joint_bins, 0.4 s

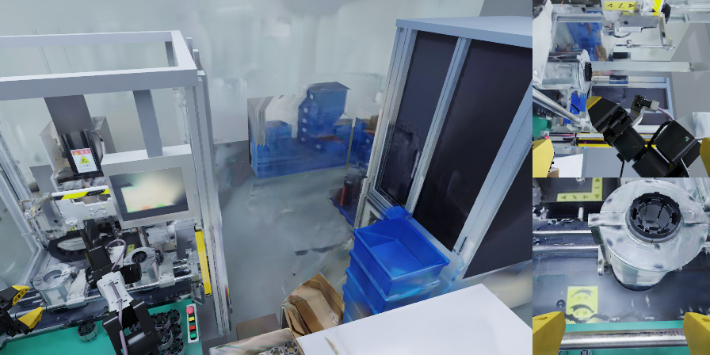R joints 22 90 77 -35 19 16, 417 -116 225, 71 -5 -70, -4 -100 3, 77. L joints 2 59 31 27 45 -91, 325 126 288, 74 -68 -2, 3 0 100, 94. Camera -448 -399 1104, 81 -24 -53, -29 -96 0

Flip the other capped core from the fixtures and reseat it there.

113 153 152 131 116 118 211 128 128 128 128 128 128 254
